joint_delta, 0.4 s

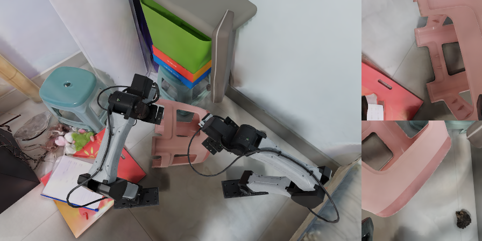R joints 53 64 73 -75 25 6, 194 -122 362, 55 4 -83, 56 -75 34, 98. L joints -23 86 107 -89 -6 -3, 283 157 416, 38 -4 -92, -31 -95 -8, 98. Camera -105 41 1089, 45 -3 -89, -9 -100 -2

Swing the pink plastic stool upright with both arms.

R768474356635717614500 L356584567490401391500
